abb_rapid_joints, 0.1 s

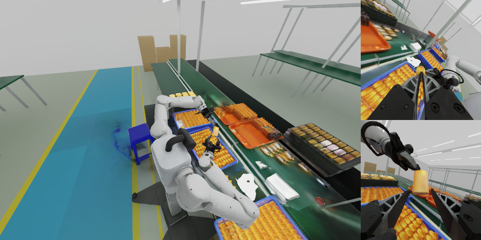R joints -29 -53 -12 -123 39 -3 -57, 409 108 275, 78 61 13, 58 -79 21, 56. L joints 155 20 -149 -87 -97 39 -58, 449 167 332, 13 -90 -41, -71 -37 59, 5. Camera -131 -337 1024, 34 67 -67, 89 -45 0
T_ROB_R: MoveAbsJ [-29.5,-53.4,-12.4,-123.1,39.4,-3.2,-56.9], vmax, fine, tool0;
T_ROB_R: g_MoveTo 55.9;
T_ROB_L: MoveAbsJ [155.4,20.5,-149.1,-87.3,-97.1,38.7,-58.4], vmax, fine, tool0;
T_ROB_L: g_MoveTo 4.7;

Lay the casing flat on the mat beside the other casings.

T_ROB_R: MoveAbsJ [-28.9,-53.7,-12.1,-122.7,39.9,-2.7,-56.5], vmax, fine, tool0;
T_ROB_R: g_MoveTo 55.8;
T_ROB_L: MoveAbsJ [155.2,20.3,-149.0,-88.2,-97.5,38.5,-57.8], vmax, fine, tool0;
T_ROB_L: g_MoveTo 0.0;
